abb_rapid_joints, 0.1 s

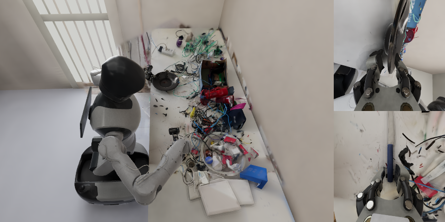R joints 23 -37 -24 -109 -8 -39 44, 363 -106 14, -5 49 -87, 99 10 0, 26. L joints 148 -58 -149 -101 -50 -1 -58, 225 542 36, 87 -32 -37, 35 -12 93, 28. Camera 270 -693 1184, 3 61 -80, 100 -4 0
T_ROB_R: MoveAbsJ [23.2,-36.8,-24.1,-109.5,-8.1,-39.4,43.9], vmax, fine, tool0;
T_ROB_R: g_MoveTo 26.5;
T_ROB_L: MoveAbsJ [147.5,-58.1,-149.4,-100.6,-50.2,-1.2,-58.1], vmax, fine, tool0;
T_ROB_L: g_MoveTo 28.5;

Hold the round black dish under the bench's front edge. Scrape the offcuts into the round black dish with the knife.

T_ROB_R: MoveAbsJ [23.1,-36.8,-24.2,-109.5,-8.4,-39.2,43.6], vmax, fine, tool0;
T_ROB_R: g_MoveTo 26.6;
T_ROB_L: MoveAbsJ [147.4,-58.0,-149.2,-100.8,-49.9,-1.1,-58.0], vmax, fine, tool0;
T_ROB_L: g_MoveTo 27.7;
